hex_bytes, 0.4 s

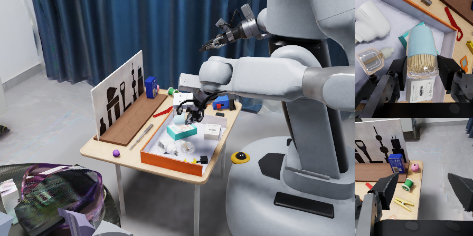R 100 545 1476, -87 46 18, 26 10 96, 73. L 26 651 1082, -27 79 55, 8 -55 83, 40. Camera 756, -1 51 86, 100 1 0

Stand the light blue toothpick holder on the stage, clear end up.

80080080080080080040A97E8D88D4835715477B23
